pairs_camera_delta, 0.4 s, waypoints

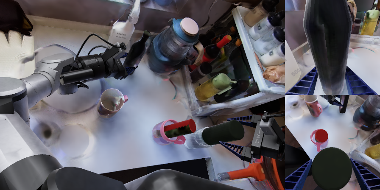R 278 119 638, -80 -16 58, 50 -72 49, 91. L -38 -138 782, 76 -26 59, 44 88 -18, 55. Camera 709, 36 -35 -86

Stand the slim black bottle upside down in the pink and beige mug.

R: position x=+29 y=+1 z=-23 rotation rx=-0.2 ry=+0.0 rz=-0.2 grip=-1 | L: position x=+14 y=-5 z=-38 rotation rx=-0.3 ry=+0.5 rz=-0.2 grip=-41
